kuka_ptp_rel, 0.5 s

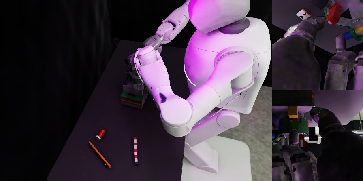R joints 98 -67 -31 115 -109 -21 5, 380 -99 182, 18 46 -87, -74 -52 -43, 37, tips -51 -70 201, -48 -116 200, -28 -77 98, -6 -78 91, 12 -85 82. L joints 77 -48 15 114 -87 32 -26, 409 19 229, -8 -24 -97, 95 -32 0, 31, tips -48 77 196, -47 117 196, -26 79 99, -6 81 93, 13 87 83. Camera 227 890 994, 16 -67 -72, -97 -22 0

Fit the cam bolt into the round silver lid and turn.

R: GRIP(40.4)
L: PTP_REL {A1 -0.67, A2 0.55, A3 -0.64, A4 -0.35, A5 -0.72, A6 -0.55, A7 -0.19}
L: GRIP(23.5)
L: SET_thumb({thumb_x 2.0, thumb_y 4.0, thumb_z -1.4})
L: SET_index({index_x 1.6, index_y -4.6, index_z -1.5})
